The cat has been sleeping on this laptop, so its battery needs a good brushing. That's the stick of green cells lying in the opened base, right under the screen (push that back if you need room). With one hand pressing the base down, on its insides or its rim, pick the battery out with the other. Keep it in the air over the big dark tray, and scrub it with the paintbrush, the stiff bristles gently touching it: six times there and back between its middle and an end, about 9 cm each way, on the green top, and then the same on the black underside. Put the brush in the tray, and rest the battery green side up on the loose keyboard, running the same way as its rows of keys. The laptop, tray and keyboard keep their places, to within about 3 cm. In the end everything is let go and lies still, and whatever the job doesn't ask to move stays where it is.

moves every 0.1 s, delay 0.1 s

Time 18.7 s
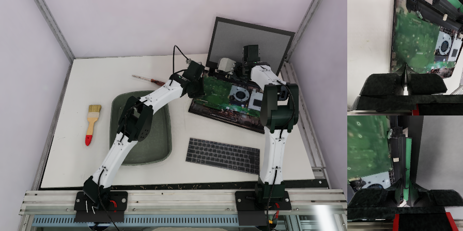C559 R571720442480575563529443577014 L526733418541576551591463482000

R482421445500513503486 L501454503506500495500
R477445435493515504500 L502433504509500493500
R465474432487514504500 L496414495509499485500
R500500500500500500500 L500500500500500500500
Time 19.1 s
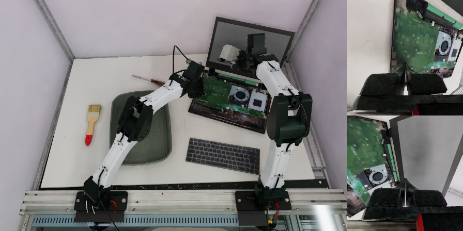C559 R567697433485570569537439570000 L525733418541576551591463482000

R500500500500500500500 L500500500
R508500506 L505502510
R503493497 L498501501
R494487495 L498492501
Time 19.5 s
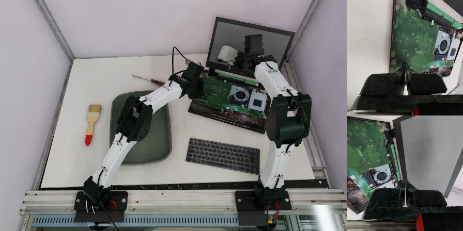C559 R567699432486572568539440570000 L526733417542576550590461483000

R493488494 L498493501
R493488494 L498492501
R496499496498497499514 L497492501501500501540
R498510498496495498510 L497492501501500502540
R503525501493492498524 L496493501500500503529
